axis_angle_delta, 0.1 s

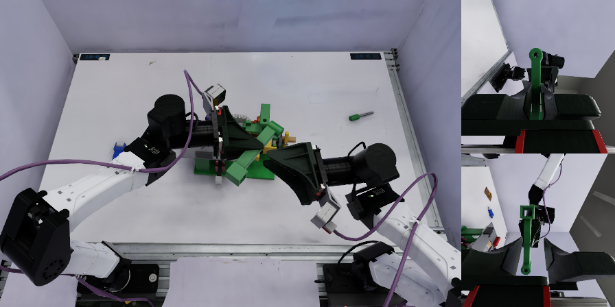R 174 -63 320, -14 99 8, -5 -8 100, 45. L 221 -37 308, 12 -99 -9, -4 -9 99, 16. Camera -155 3 955, 48 2 -88, 0 -100 -2

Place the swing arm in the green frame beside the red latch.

right position: 0.3 1.1 -0.3; rotation: 0.52 0.10 -0.85 0.7; gripper: 4.5
left position: 0.0 0.0 0.0; gripper: 0.0
